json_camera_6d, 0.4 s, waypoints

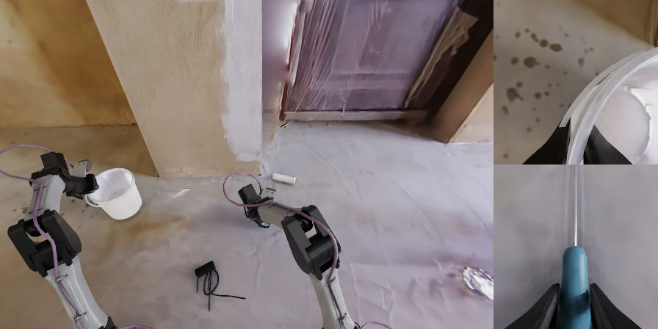R 81 197 991, 26 16 95, 93 22 -29, 24. L -611 91 950, 1 18 98, 97 -23 3, 9. Camera 878, -2 -69 -72
{"right": {"position": [0.081, 0.197, 0.991], "rotation": [0.255, -0.963, 0.089, 0.931, 0.220, -0.290], "gripper": 0.024}, "left": {"position": [-0.611, 0.091, 0.950], "rotation": [-0.230, -0.956, 0.181, 0.973, -0.229, 0.030], "gripper": 0.009}}

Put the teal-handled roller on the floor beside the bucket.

{"right": {"position": [0.080, 0.172, 0.968], "rotation": [0.270, -0.962, 0.040, 0.927, 0.248, -0.282], "gripper": 0.000}, "left": {"position": [-0.609, 0.091, 0.945], "rotation": [-0.223, -0.956, 0.188, 0.974, -0.225, 0.015], "gripper": 0.000}}
